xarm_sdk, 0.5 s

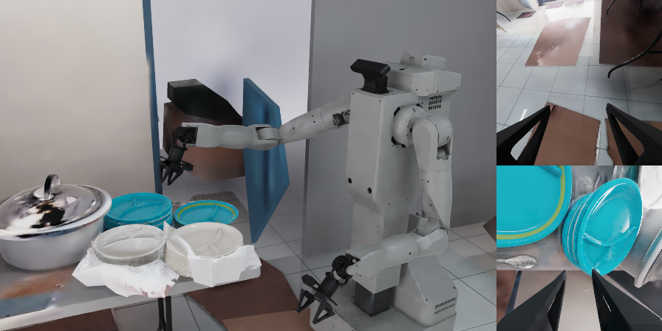R 825 -399 146, 49 14 -86, 83 24 50, 41. L 596 285 -155, 78 8 -62, -2 -99 -15, 89. Base. Camera 1499 1444 922, -47 -81 -34, -87 50 0
right.set_servo_cartesian([825.0, -399.0, 146.2, 149.7, 0.0, 105.9])
right.set_gripper_position(389)
left.set_servo_cartesian([595.7, 285.0, -154.7, -166.8, -50.2, -11.4])
left.set_gripper_position(841)
base.move(0.0, 0.0, 0.0)

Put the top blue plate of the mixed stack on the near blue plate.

right.set_servo_cartesian([825.4, -396.9, 146.0, 149.7, -0.1, 106.0])
base.move(12.9, -2.2, 1.4)
